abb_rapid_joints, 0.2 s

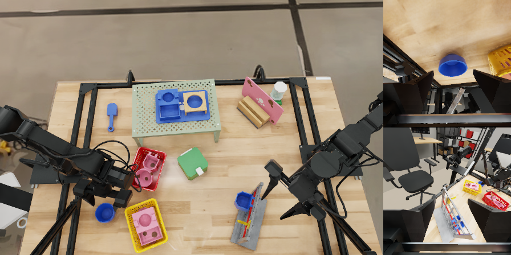R joints 37 55 52 -28 -2 -9, -195 -205 268, -53 67 -51, 73 67 12, 64. L joints -22 74 33 -46 30 -98, -150 320 57, -48 13 -86, -26 -97 0, 79. Camera -308 7 1020, 43 0 -90, -2 -100 -2
T_ROB_R: MoveAbsJ [36.7,54.8,51.8,-28.0,-2.0,-8.8], vmax, fine, tool0;
T_ROB_R: g_MoveTo 64.4;
T_ROB_L: MoveAbsJ [-22.3,73.5,33.3,-45.9,29.7,-98.0], vmax, fine, tool0;
T_ROB_L: g_MoveTo 78.6;

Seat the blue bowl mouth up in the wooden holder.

T_ROB_R: g_MoveTo 65.1;
T_ROB_L: MoveAbsJ [-24.5,75.4,31.5,-41.1,29.5,-100.4], vmax, fine, tool0;
T_ROB_L: g_MoveTo 79.8;
